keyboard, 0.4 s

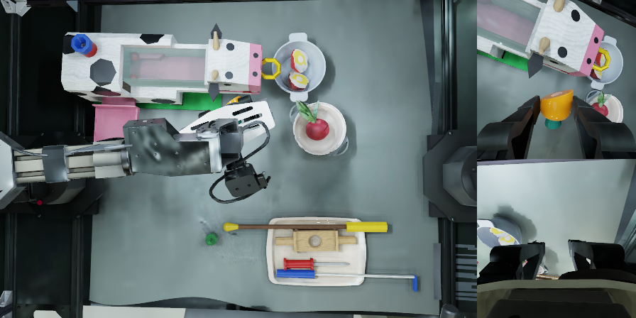R 280 715 364, -19 85 -49, 98 16 -10, 27. L -43 653 112, 6 93 37, 94 -18 30, 37. Camera 859, -5 100 3, 100 5 0

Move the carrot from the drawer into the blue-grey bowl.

L> d43 f8 w12 q2 l4 x37
